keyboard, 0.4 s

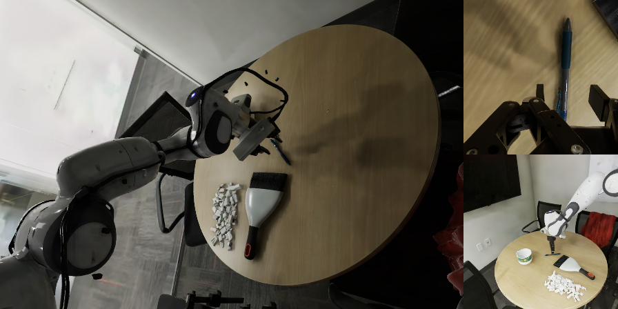R -470 709 499, 1 100 0, -89 1 -45, 52. Camera 757, -59 64 48, 73 68 0

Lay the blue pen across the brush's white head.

> x1
